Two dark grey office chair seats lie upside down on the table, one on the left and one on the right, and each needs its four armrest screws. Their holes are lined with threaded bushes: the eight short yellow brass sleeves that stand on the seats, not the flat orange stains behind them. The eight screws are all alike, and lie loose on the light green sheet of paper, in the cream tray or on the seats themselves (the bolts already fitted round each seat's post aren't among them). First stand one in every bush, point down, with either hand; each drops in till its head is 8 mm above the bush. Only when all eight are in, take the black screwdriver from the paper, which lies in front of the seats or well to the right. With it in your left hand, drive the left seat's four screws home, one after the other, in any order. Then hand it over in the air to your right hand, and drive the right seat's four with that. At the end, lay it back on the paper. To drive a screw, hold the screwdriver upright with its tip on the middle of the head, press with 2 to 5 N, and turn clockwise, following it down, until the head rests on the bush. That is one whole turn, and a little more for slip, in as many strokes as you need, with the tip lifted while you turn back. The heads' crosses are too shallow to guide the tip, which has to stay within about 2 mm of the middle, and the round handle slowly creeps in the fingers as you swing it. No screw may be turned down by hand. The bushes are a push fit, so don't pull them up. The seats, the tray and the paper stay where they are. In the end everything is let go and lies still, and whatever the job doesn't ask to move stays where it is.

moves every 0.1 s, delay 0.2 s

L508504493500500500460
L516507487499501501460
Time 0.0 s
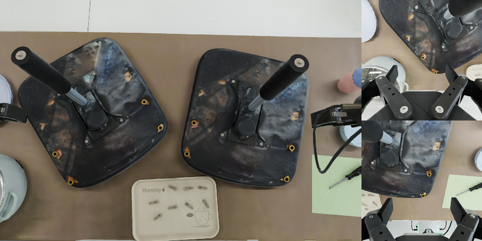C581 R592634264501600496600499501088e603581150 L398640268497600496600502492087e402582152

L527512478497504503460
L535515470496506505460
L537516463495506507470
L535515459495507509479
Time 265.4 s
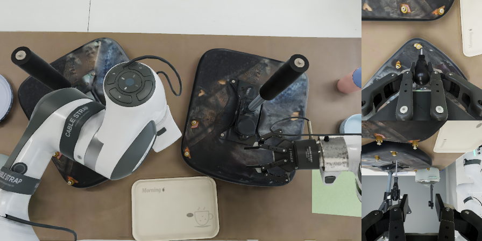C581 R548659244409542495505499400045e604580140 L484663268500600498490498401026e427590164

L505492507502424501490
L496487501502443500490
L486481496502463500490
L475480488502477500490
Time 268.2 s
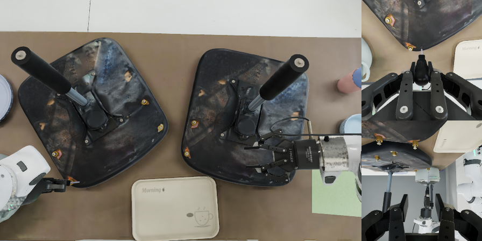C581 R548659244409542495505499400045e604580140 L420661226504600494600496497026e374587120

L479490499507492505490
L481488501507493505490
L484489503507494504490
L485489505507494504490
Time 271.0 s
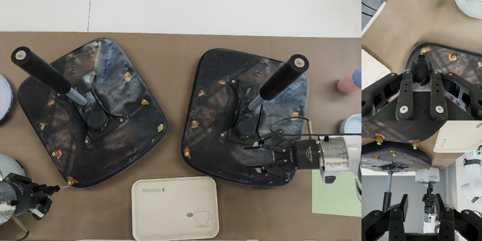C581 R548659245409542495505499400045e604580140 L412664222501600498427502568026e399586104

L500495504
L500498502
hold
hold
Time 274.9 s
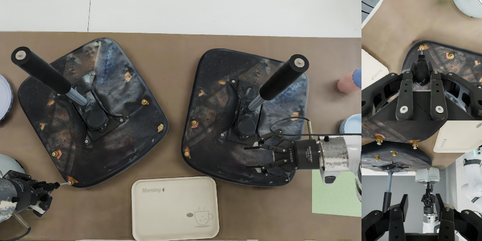C581 R548659245409542495505499400045e604580140 L412664224500600500426500567026e402586104

L500501498
hold
hold
hold
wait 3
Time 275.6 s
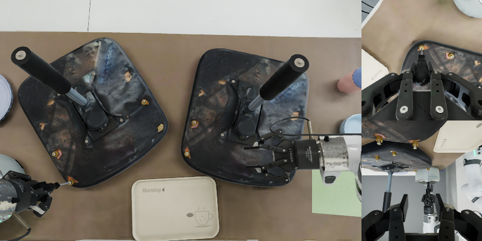C581 R548659245409542495505499400045e604580140 L412664224500600500426500567026e402586104

hold
hold
L501501500
hold
L501502500
hold
L501502500
L501502500
L501502500
L501502500
L500502500
L500502500
L500502500
L500502500
L500502500
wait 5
Le500499502
L500502500500505500490e500499502
L500502500500510500490e500499502
L500502500500517500490e500499502
L500502500500522500490e500499502
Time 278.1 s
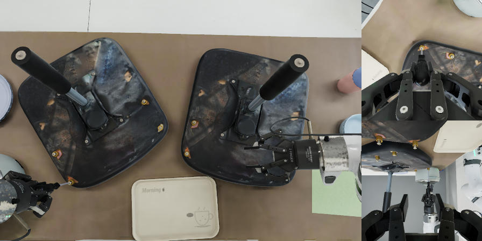C581 R548659245409542495505499400045e604580140 L412664224500600500427500569026e402586104

L500501500500527500490e500499502
L500501500499530500490e500499502
L500501500499533500490e500499502
L500501500499534500490e500499502
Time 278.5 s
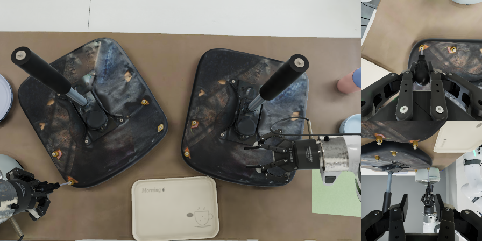C581 R548659245409542495505499400045e604580140 L412664224500600500445500584026e402586104

L500501500500535500490e500499502
L500501500500534500490e500499502
L500500500500532500490e500499502
L499500500499529500490e500499502
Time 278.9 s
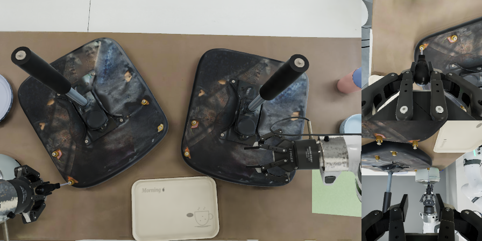C581 R548659245409542495505499400045e604580140 L412665224500600500479500598026e402586104

L499500500499525500490e500499502
L499500500499520500490e500499502
L499500500499514500490e500499502
L499500500499508500490e500499502
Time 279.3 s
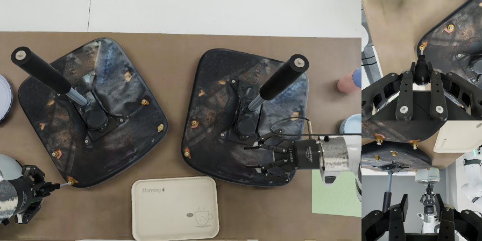C581 R548659245409542495505499400045e604580140 L412665223500600500509500600026e402586104

L499500500499504500490
hold
hold
hold
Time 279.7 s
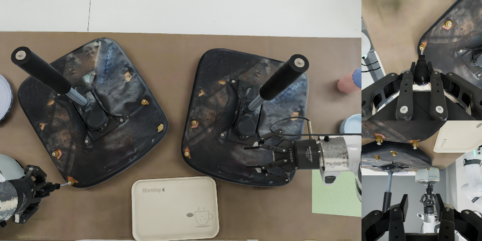C581 R548659245409542495505499400045e604580140 L412665223500600500518500598026e402586104

hold
L499500500499501500490e500499502
L499500500499504500490e500499502
L499500501499510500490e500499502
L499500501499516500490e500499502
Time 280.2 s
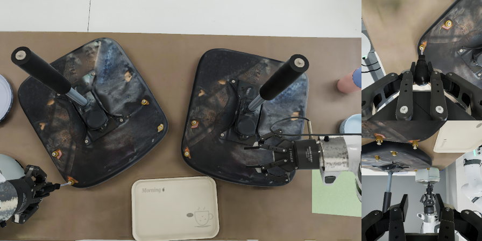C581 R548659245409542495505499400045e604580140 L412665223500600500519500598026e402586104

L499500501499522500490e500499503
L499500501499527500490e500499503
L499500502499530500490e500499504
L499500502499533500490e500498504
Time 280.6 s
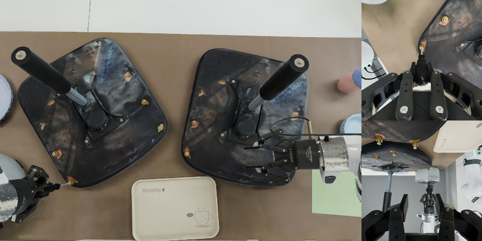C581 R548659245409542495505499400045e604580140 L412665223500600500536500593026e402586104

L499500502499534500490e500498504
L499500503499534500490e500498505
L499500503499534500490e500498505
L499500503499532500490e500498505
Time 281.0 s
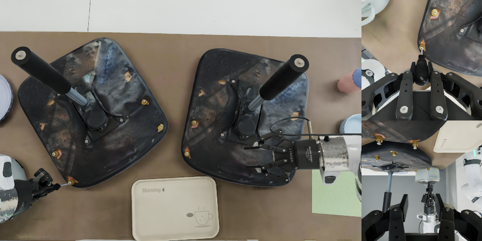C581 R548659245409542495505499400045e604580140 L412665223500600500566500575026e402586104

L499500504499529500490e500498505
L499500504499525500490e500498505
L499500504499520500490e501498506
L499500504499513500490e500498505
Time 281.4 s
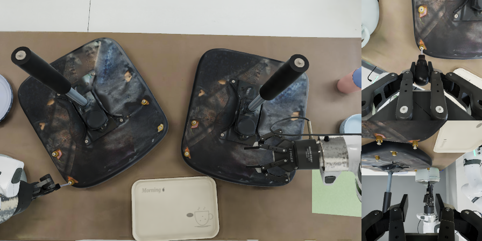C581 R548659245409542495505499400045e604580140 L412665223500600500587500549026e402586104

L499500504499507500490e500498505
L499500504499503500490
L499500504
L499500504
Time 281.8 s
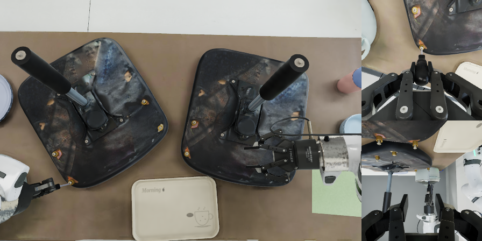C581 R548659245409542495505499400045e604580140 L412665223500600500593500537026e402586104

L499500504
L499500504
L499500504
L499499504
L499499504
L499490504
L499480504
L499480504
L499481505
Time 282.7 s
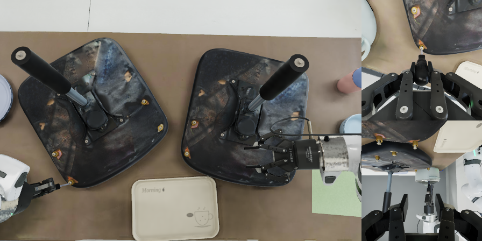C581 R548659245409542495505499400045e604580140 L412665223500600499593500536026e402586104

L498486505
L498489505
L498492504501478501490
L499494503501457501490
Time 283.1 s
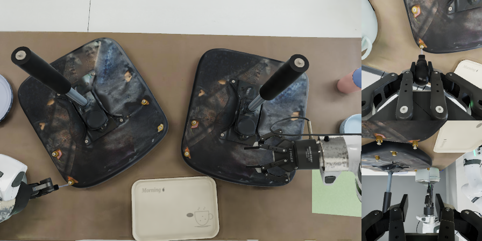C581 R548659245409542495505499400045e604580140 L412663223500600498593500536026e402586105

L499494503501439501490
L500494503500431502490
L500494502500428503490
L500494502500427503490
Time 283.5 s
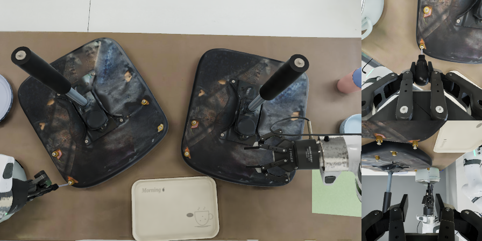C581 R548659245409542495505499400045e604580140 L411663223502600498572500570026e405586105

L500493501500427503490
L499493501501427503490
L499492500501426503490
L499492499501426504490
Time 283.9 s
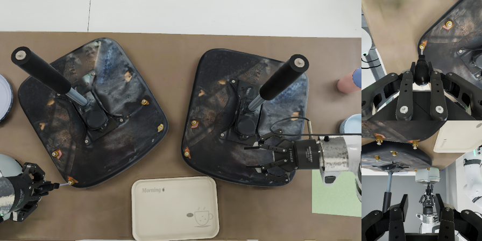C581 R548659245409542495505499400045e604580140 L412663224502600497506503600026e412586106

L499492497501447503490
L498493495502469503490
L499493494503485503490
L499494494503492503490
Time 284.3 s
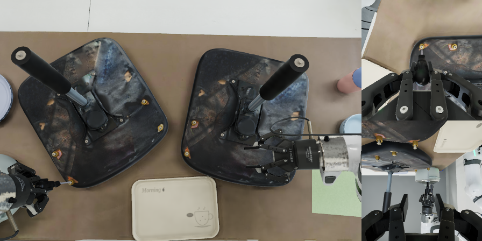C581 R548659245409542495505499400045e604580140 L412664226502600496445504583026e419587108

L500495493503495503490
L500497493503496503490
L500497493503496502490
L500498493504496502490
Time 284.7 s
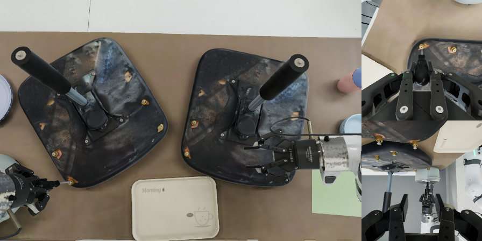C581 R548659245409542495505499400045e604580140 L412664226503600497440504580026e420587108

L499498493504496503490
L498498493504496503490
L498497493504496503490
L498497494504496503490
L499497494504496503490
